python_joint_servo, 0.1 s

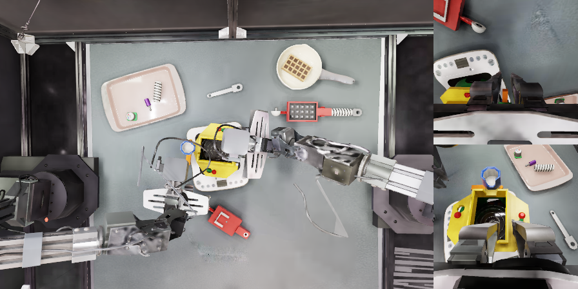R joints -20 11 28 58 11 -67, 138 11 99, 7 71 -70, 99 -10 -1, 16. L joints -6 7 28 19 55 -103, 27 121 88, 26 -3 -96, 9 100 -1, 11. Camera 149 -1 773, -3 6 -100, 0 -100 -6
right.servo_j([-0.347, 0.199, 0.486, 1.013, 0.198, -1.163])
right.gripper.move(0.016)
left.servo_j([-0.099, 0.129, 0.492, 0.330, 0.957, -1.805])
left.gripper.move(0.011)

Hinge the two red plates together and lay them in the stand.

right.servo_j([-0.370, 0.128, 0.514, 0.889, 0.234, -1.071])
right.gripper.move(0.017)
left.servo_j([-0.103, 0.111, 0.490, 0.209, 0.933, -1.789])
left.gripper.move(0.018)
